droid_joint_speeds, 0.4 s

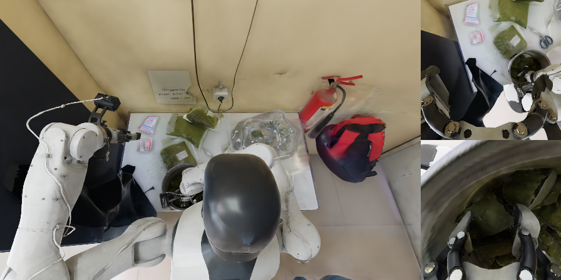R joints 18 -106 -31 -93 13 -6 39, 181 185 58, -19 31 -93, 95 29 -10, 54. L joints 56 50 -87 -107 -55 -6 -68, 354 349 508, 53 -13 -84, -25 -97 0, 120. Camera 15 55 1183, 41 -2 -91, -2 -100 2

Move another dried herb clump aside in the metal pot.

[-0.04, 0.03, 0.05, 0.00, -0.06, 0.01, 0.06, 0.85, 0.00, 0.00, 0.00, 0.00, 0.00, 0.00, 0.00, 0.00]
